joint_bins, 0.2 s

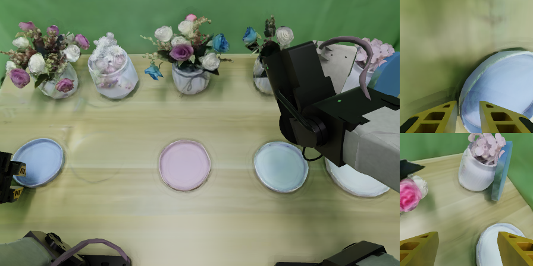R joints 25 71 42 -29 48 30, 303 -223 147, 64 -52 -57, -44 -85 28, 54. L joints 52 77 35 -38 13 -34, 167 383 26, 28 -1 -96, 96 -10 28, 19. Camera -5 -4 575, 47 3 -88, 3 -100 -1

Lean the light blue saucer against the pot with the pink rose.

128 128 128 128 128 128 146 129 127 126 129 128 128 54
